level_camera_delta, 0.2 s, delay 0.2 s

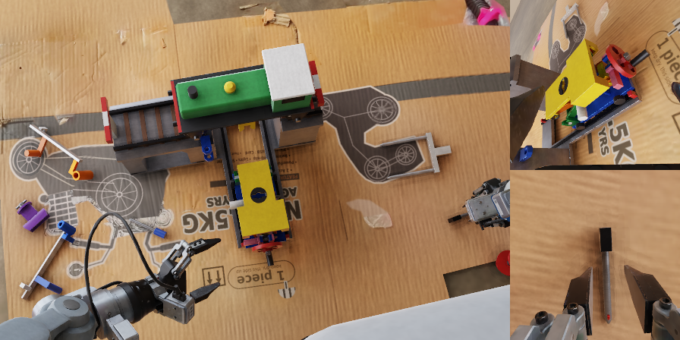R 438 1189 243, -21 98 1, -35 -9 93, 29. L -63 1079 130, 79 44 42, -4 73 -68, 101. Camera 1206, 0 96 27, 100 0 0

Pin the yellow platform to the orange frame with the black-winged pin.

R497511500500501501501 L500500500500500500501
